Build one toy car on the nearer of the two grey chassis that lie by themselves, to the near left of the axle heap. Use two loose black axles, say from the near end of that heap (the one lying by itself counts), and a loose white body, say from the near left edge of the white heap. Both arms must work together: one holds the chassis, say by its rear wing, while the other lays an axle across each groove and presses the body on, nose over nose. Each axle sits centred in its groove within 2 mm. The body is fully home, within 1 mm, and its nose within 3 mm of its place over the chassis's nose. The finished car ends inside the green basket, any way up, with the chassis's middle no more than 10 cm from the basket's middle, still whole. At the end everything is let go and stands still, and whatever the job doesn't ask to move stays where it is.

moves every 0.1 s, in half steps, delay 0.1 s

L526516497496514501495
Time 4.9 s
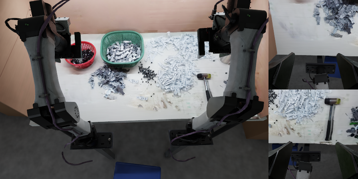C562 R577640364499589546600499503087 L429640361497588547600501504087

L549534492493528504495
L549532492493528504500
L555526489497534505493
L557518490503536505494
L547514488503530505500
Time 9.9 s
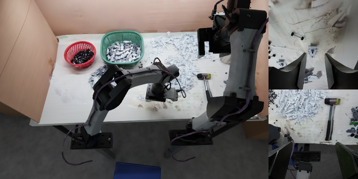C562 R577640364499589546600499503087 L516708348501600498480498402038

L500498500501504504500
L500498500501504504500
L500508502501506504500
L503516504501506504500
L503516504
L503518504
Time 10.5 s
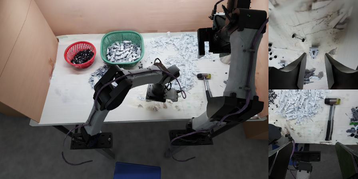C562 R577640364499589546600499503087 L516709348500600499478499402038

L501516504
L500518502
L498518500
L495520497
L491524496
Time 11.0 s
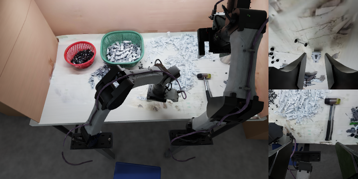C562 R577640364499589546600499503087 L518711349501600500477500403038

L491524494497502505500
L488522492497502507500
L486518493497502507500
L486516493497502507500
L486514491497502505500
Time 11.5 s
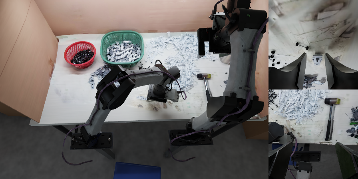C562 R577640364499589546600499503087 L518713350502600500477501403038

L486514491497502507500
L488510492497500505500
L493506495
L495502497
L495502497
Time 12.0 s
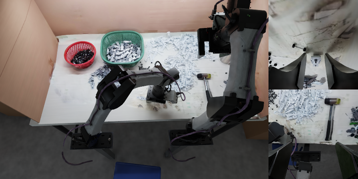C562 R577640364499589546600499503087 L517714349500600499476499403038

hold
hold
L500498500500500500469
L500498500500500500469
L500498500500500500484
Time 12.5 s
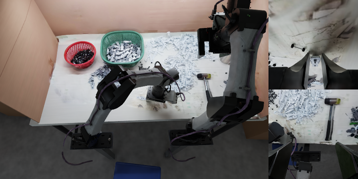C562 R577640364499589546600499503087 L517715349499600499476499403021

L500498500500500500489
L500498500500500500489
L500498500500500500489
L498476498500492500490
L496452499500482500490
L487446498500468500490
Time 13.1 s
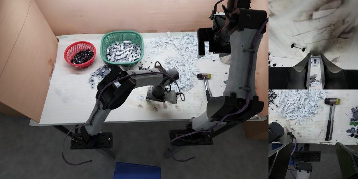C562 R577640364499589546600499503087 L516714348499600499477499403018

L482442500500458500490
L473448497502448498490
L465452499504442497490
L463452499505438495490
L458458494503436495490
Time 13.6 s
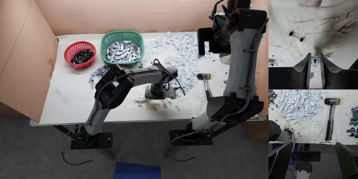C562 R577640364499589546600499503087 L513711347497600498500498400018

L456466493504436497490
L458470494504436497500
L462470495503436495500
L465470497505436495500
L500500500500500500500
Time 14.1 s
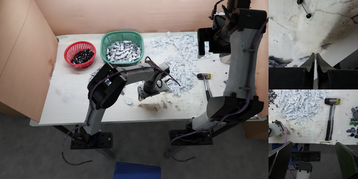C562 R577640364499589546600499503087 L504709345495600496535498406004

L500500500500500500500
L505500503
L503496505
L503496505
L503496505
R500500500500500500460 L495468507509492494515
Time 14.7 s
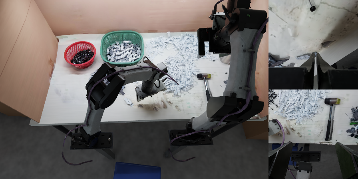C562 R577640364499589546600499503087 L502710345495600495538498408004

R500500500500500500460 L486438509514486491515
R500500500500500500465 L478412511522482487510
R474516493504492501493 L465404517527478482507
R451530488509484502500 L451414520527474484507
R431538481515478503500 L441432520524472487500
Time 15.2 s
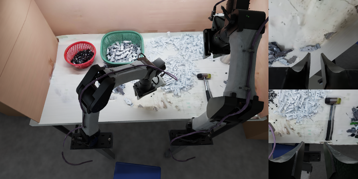C562 R576643363498590544600500505039 L500700346501600505543504410022

R443510493521484504500 L458456517518478490500
R443506499526484505506 L461460520520480488506
R438512505528484507506 L459460527525480485506
R422530496524478509500 L452454534531476481500
R441514500522486508500 L466456533529480482500
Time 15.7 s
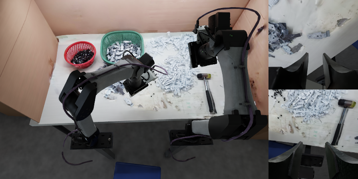C562 R564652358491587548598500519046 L489694348504599513554509416029

R442508506524486509506 L471456537531480481506
R436512507526484509506 L469458537531480481506
R424526497524480509500 L457456539532476479500
R443512501522486508500 L471458537529480482500
R444508505522490510507 L473458538531482481506
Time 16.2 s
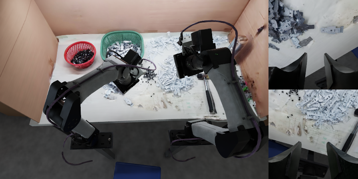C562 R551660355480583552594501534051 L480688351508596527564515425035

R438512507524490509507 L473460538533480481506
R426524499524484509500 L461460539535476481500
R447510503522490508500 L473460536531482481500
R449506508522494510500 L477458539533482481505
R441508510525494511500 L477460539535480481505
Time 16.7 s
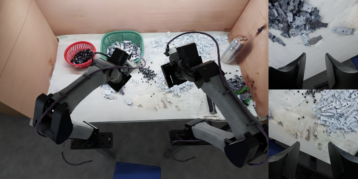C562 R539667352471579554589501546057 L472685354511592539573519435041

R427522501523488512500 L469458539536478478500
R444510505520494510500 L479458537533482481500
R443504510521496512495 L483458538535482481500
R436504509521496514495 L484460540537480480500
R425516501522492516500 L475460538540476477500
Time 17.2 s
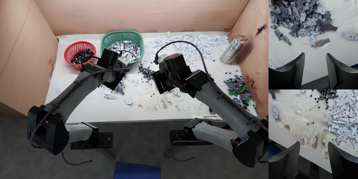C562 R528675349464575555584500555055 L466682357512586550580521444044

R442508506517498515500 L483458538537480480500
R440506508517498515495 L484454540539480480500
R431508510520498516495 L484454542539478480500
R419524502517492515500 L476456542542476477500
R438516505515496513500 L485456538537480480500
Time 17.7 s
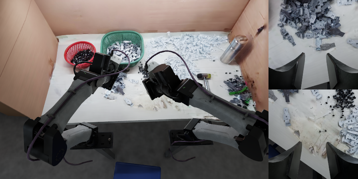C562 R516682346456570556578500563049 L461682359511578561587521456044

R436510509515498515495 L486452540541480479506
R429510511518498519495 L484450542545476479506
R423518503516494517500 L475452540545474479500
R423528503513494516500 L470446543550470475500
R422522508516496517500 L469440547554470475500
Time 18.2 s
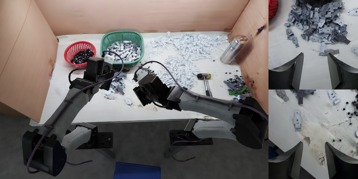C562 R505691343450568554573499569044 L456681361509569572593520470050

R433512512514498520500 L476442544550474475500
R441508512514500518500 L477438546551474477505
R448504517512502518500 L479436545551474477505
R450506514511502516500 L476436542549474478500
R462504512509502514500 L479436537545480481500
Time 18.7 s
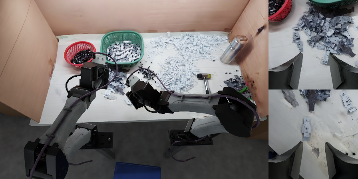C562 R496699343446564554569498572044 L451681364503556583598515487054

R467500511509504513500 L486436533538486484500
R472498512509504513500 L494440530532490487500
R474500511506504511500 L499444525529492490500
R478502511506504509500 L499446523527494490500
R477502509506504509500 L498448521525494493500
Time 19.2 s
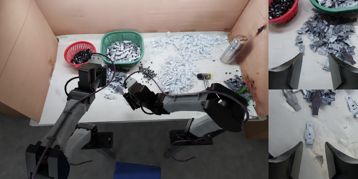C562 R492703343444562555569499572044 L449679366500550587599512494054

R479502508506504509500 L500450520525496493500
R481502508506504509500 L500454518523496493500
R485496507504504507500 L499466515517498494500
R487492505504504507500 L500480510512498498500
R487488505504504507500 L499492506
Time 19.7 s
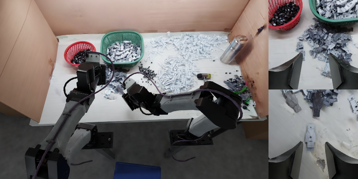C562 R490705344444562555569499572044 L449674368499542591599509496054

R487488505504504507500
R487488505506502507500
R487488507506502507500
R489490506503502505500
R495494505
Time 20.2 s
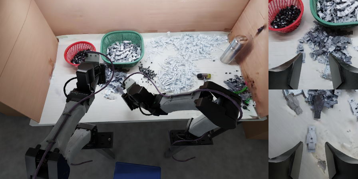C562 R489704344443560556570499572044 L449673369499539592600509497054

R496496503
R496496503
hold
hold
hold
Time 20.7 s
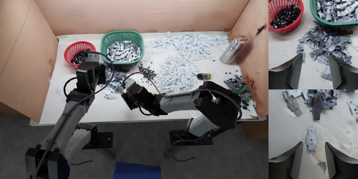C562 R489704345443559557570500571044 L449673369499540592600509497054

R494510499
R490522500
R492520500
R494520499
R494516501
R498520498
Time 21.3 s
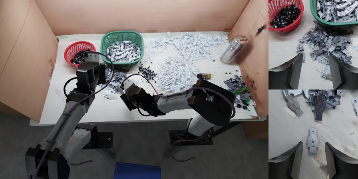C562 R487707345443559557570500571044 L449673369499540592600509497054

R502522498
R505522497
R507524496
R509524494
R509520496
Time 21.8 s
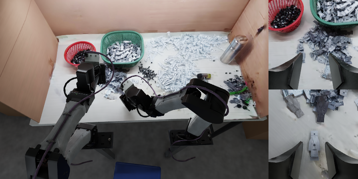C562 R486710345442559557570500571044 L449673369499540592600509497054

R507516496
R507514496
R511514494
R511512494
R511512494
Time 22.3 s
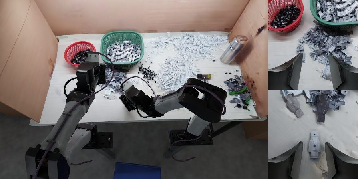C562 R486711345442558557570500571044 L449673369499540592600509497054

R511512494
R511512494
R511510496
R507506496
hold
hold
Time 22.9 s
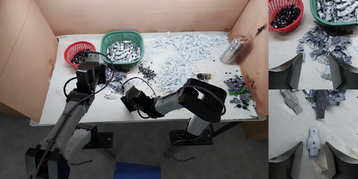C562 R487712345443559557570500571044 L449673369499540592600509497054

hold
hold
R500500500500500500468
R500500500500500502468
R500498500500500502481
R498498500500500500490
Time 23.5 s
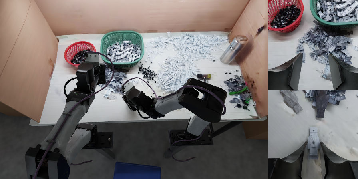C562 R487713344443559557570500571023 L449673369499540592600509497054

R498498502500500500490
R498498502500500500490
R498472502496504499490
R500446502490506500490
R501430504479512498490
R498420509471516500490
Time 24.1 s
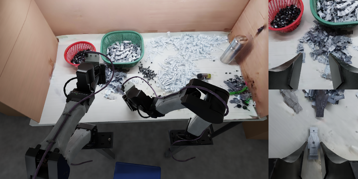C562 R487710344444561556571501570023 L449673369499540592600509497054

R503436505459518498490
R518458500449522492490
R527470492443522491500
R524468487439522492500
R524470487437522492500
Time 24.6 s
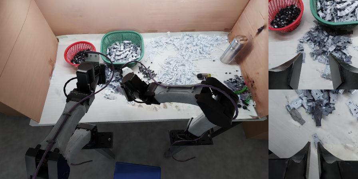C562 R485696348450570551580516558013 L449673369499540592600509497054

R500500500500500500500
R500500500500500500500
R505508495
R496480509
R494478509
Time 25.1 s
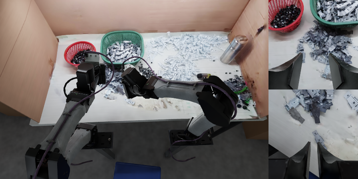C562 R486695348453575547583521551013 L449673369499540592600509497054

R494478509
R522472516502496498508 L507504496495508503500
R550464524499492494508 L513508491491518506500
R577462525498488490506 L520510488487526507500
R568464515496486491500 L521506492489526506500
R566468505496480489510 L525500491489528506500
R571476500493478485510 L529496492489532506500
